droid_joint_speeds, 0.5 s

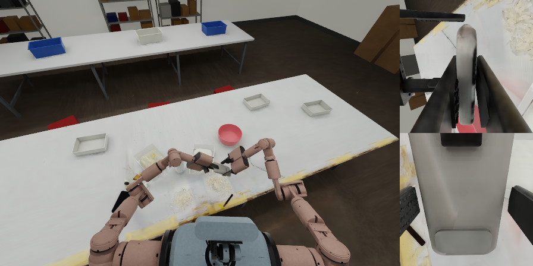R joints -37 85 75 -69 54 108 -65, 506 -91 197, -4 58 -82, 100 8 0, 81. L joints -136 -88 144 -87 -63 62 117, 501 -37 216, 7 -81 -58, -6 58 -81, 12. Camera -49 70 1206, 65 1 -76, 3 -100 2

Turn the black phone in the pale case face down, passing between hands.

[-0.01, 0.01, -0.01, 0.00, -0.01, -0.02, 0.00, 0.00, 0.00, 0.00, 0.00, 0.00, 0.00, 0.00, 0.00, 0.92]
